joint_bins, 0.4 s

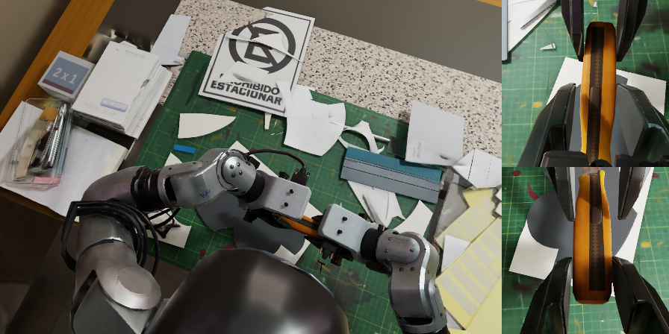R joints -36 -37 24 -21 2 37 73, 222 -28 79, -4 73 -69, 100 5 -1, 28. L joints -45 49 -32 -35 -22 60 -52, 222 17 95, 4 -69 -72, -100 -5 -2, 31. Camera 98 30 718, 26 14 -96, 47 -88 0

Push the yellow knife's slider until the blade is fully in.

128 129 128 127 128 129 128 0 134 136 134 129 128 118 123 150
